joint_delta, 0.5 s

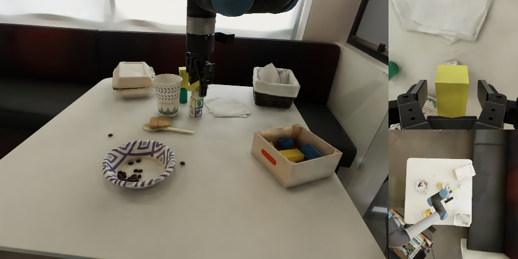R joints -211 -67 104 -129 -90 90, 569 -182 92, 1 -1 -100, -86 52 -1, 55. Camera 226 386 355, 45 -72 -52, -84 -54 3

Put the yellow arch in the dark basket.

R500465417619500469501
